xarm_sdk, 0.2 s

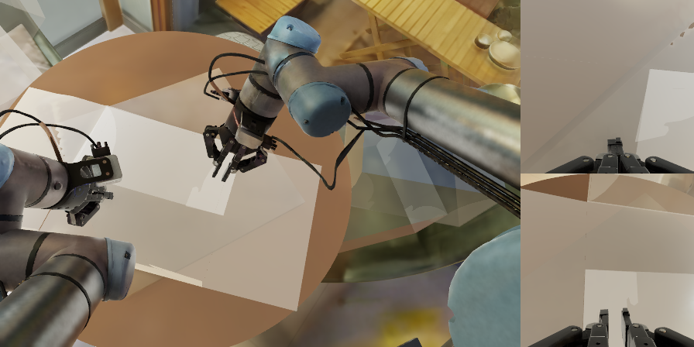R 513 -108 86, -21 40 -89, 60 78 20, 16. L 551 116 44, 18 -37 -91, 82 -46 35, 1. Camera 217 52 751, 36 -31 -88, -36 -91 18
right.set_servo_cartesian([512.9, -107.6, 86.0, 167.2, -23.7, 147.6])
right.set_gripper_position(152)
left.set_servo_cartesian([550.5, 116.2, 43.6, 159.1, 12.4, 56.1])
left.set_gripper_position(5)

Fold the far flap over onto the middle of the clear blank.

right.set_servo_cartesian([495.8, -100.5, 88.8, 155.9, -17.4, 151.6])
right.set_gripper_position(560)
left.set_servo_cartesian([549.9, 117.3, 41.6, 159.3, 12.4, 56.2])
left.set_gripper_position(0)
